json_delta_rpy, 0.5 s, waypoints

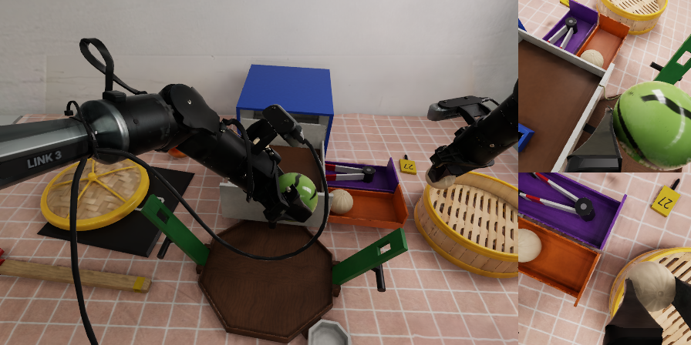R 445 -324 123, 31 9 -95, 29 -96 0, 40. L 342 -24 163, 13 -68 -72, -95 -30 11, 74. Camera 15 33 510, 74 -1 -67, -1 -100 1

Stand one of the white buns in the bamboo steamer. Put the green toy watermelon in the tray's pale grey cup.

{"right": {"position": {"x": 10.1, "y": -85.3, "z": -9.8}, "rotation": {"roll": 0.3, "pitch": -0.1, "yaw": -10.5}, "grip": 0.34}, "left": {"position": {"x": -87.4, "y": -9.9, "z": -24.0}, "rotation": {"roll": -2.1, "pitch": -1.7, "yaw": -10.6}, "grip": 0.69}}
